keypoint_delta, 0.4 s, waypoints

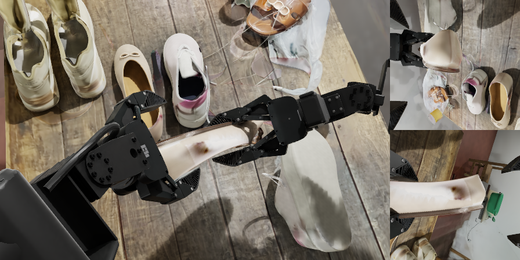R 32 735 298, -91 39 -17, -30 -29 91, 45. L -22 612 257, 42 74 53, -45 -34 83, 102. Camera 964, 0 92 40, 100 0 0

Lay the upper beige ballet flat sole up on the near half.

R502506511477462539502470445 L523492507441558455516484511
